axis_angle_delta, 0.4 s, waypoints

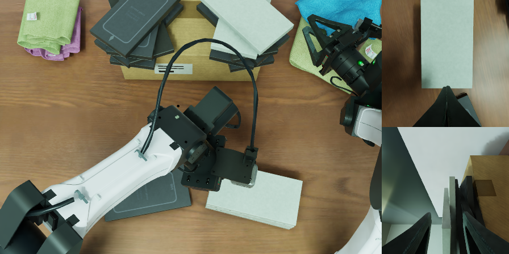R 512 -234 200, 81 59 0, 0 0 -100, 38. L 218 -43 121, -11 -39 -92, -97 24 1, 0. Camera 32 11 904, 35 0 -94, 0 -100 0

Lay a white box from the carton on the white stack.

right position: -0.5 5.6 0.0; rotation: -0.03 -0.02 1.00 6.3; gripper: 3.9
left position: 0.0 0.0 0.0
